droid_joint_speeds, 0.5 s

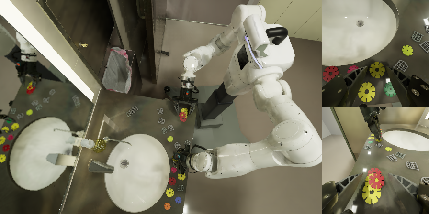R joints -84 -77 57 -119 -18 48 61, 319 151 33, 16 81 -57, 98 -20 0, 57. L joints 110 45 -62 -110 -110 7 -18, 390 395 21, 39 -17 -90, -36 -93 2, 49. Camera 479 437 1071, -3 -31 -95, -100 10 0

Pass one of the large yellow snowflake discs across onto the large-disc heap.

[-0.01, -0.04, 0.05, -0.06, -0.10, 0.05, 0.12, 0.33, 0.00, 0.00, 0.00, 0.00, 0.00, 0.00, 0.00, 0.42]
